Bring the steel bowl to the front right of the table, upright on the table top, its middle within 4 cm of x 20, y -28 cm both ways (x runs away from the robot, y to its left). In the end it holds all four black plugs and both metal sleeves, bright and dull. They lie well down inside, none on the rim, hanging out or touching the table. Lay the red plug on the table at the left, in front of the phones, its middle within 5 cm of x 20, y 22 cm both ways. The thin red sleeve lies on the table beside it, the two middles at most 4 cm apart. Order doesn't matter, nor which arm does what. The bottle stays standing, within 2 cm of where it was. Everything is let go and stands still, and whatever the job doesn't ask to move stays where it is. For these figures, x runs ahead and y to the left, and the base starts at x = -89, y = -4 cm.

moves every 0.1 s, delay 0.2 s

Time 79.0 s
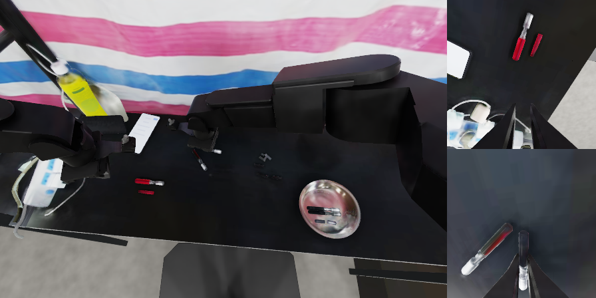C560 R489636327500600500525500597009e555547308 L432609295500600500523500403017e376519261

R520453489
R528464482500497502492
R529479477500496502492
R528486473500496501492
R518490481500496501492
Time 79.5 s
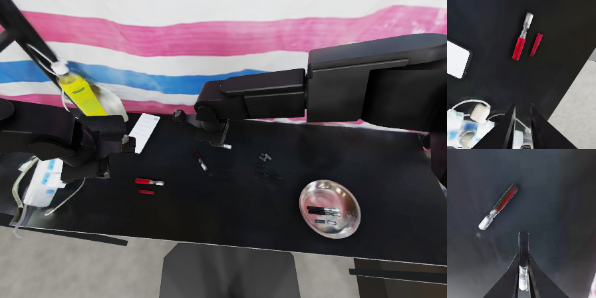C560 R497622323500600500526500597009e567541310 L432609295500600500523500403017e376519261

R520493483500497501492
R526495482501497500492
R535497477500497499492e531487495
R524497483e519487498
R522495483500497500492
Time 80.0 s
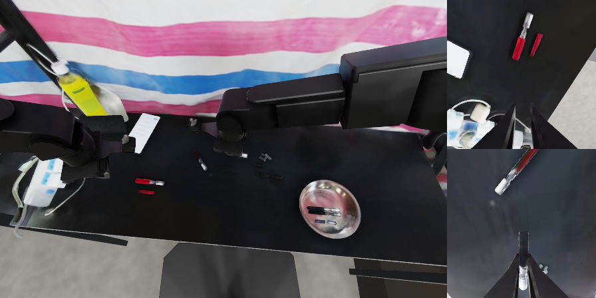C560 R509620314499600500523500597009e580540308 L432609295500600500523500403017e376519261

R525495480500497501492
R536497476
R524497483
R521497481499497500492
R525497478500496501492
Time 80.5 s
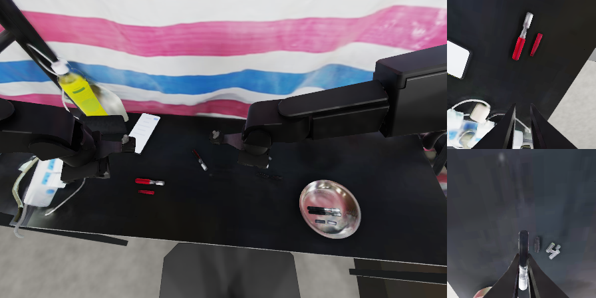C560 R521620306500600500521500598009e592537304 L432609295500600500523500403017e376519261

R535498474
R525498480
R520497480499498500492
R524497478500497500492
R535498473499498500492
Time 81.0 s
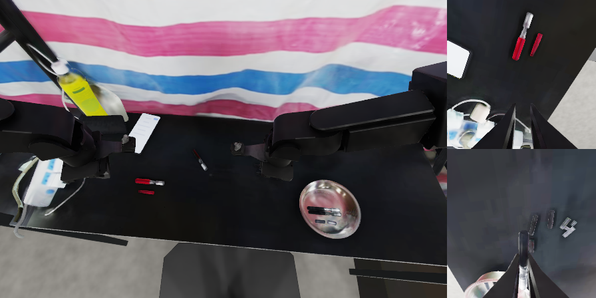C560 R532619299500600501518499598009e603535299 L432609295500600500523500403017e376519261

R524498479
R521498479498498500492
R524498476499497501492
R534499471499498500492e535500469
R524499478e526504475
